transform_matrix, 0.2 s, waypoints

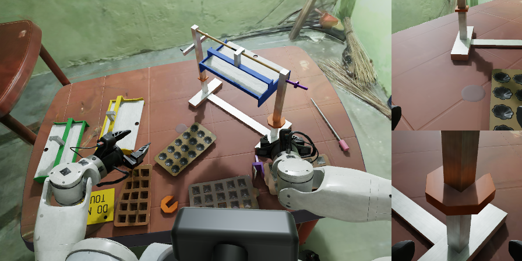R 463 -120 97, 85 4 -53, 5 -100 0, 67. L 433 322 138, 80 -45 -40, -52 -85 -7, 82. Camera -4 -11 851, 54 17 -82, 9 -99 -14
right matrix: 0.528 0.047 0.848 0.463 0.028 -0.999 0.038 -0.120 0.849 0.004 -0.529 0.097; gripper: 0.067
left matrix: 0.314 -0.516 0.797 0.433 -0.262 -0.854 -0.450 0.322 0.913 -0.067 -0.403 0.138; gripper: 0.082

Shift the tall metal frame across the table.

right matrix: 0.530 0.046 0.847 0.463 0.027 -0.999 0.038 -0.120 0.848 0.003 -0.530 0.097; gripper: 0.068
left matrix: 0.347 -0.496 0.796 0.470 -0.251 -0.867 -0.430 0.304 0.904 -0.051 -0.425 0.129
